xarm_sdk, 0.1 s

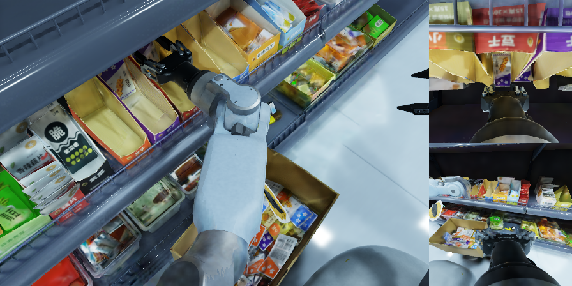R 297 -340 612, 79 19 -59, 24 -97 0, 103. L 755 0 659, 100 2 -4, -2 100 0, 58. Camera 228 291 1179, 38 -37 -85, -69 -72 0
right.set_servo_cartesian([297.4, -339.8, 612.1, 179.5, -54.1, 14.4])
right.set_gripper_position(850)
left.set_servo_cartesian([754.7, 0.0, 658.7, 176.8, 87.6, 177.9])
left.set_gripper_position(474)

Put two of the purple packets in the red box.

left.set_servo_cartesian([754.9, 0.2, 650.3, 172.9, 87.6, 174.1])
left.set_gripper_position(426)
